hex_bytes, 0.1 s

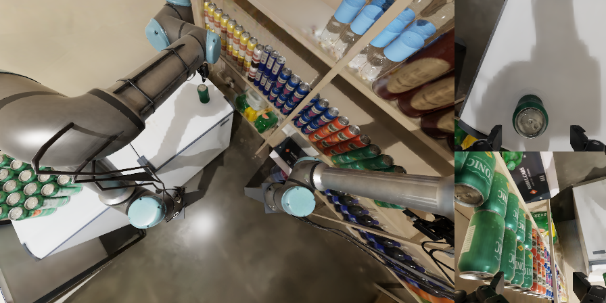R 792 555 -83, -32 54 78, -93 0 -37, 82. L -147 559 557, -1 100 0, -90 0 45, 79. Camera 757, 2 97 26, 100 -2 0

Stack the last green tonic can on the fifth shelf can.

7438679247AB8027CD0FA8D086F7B4800800800168
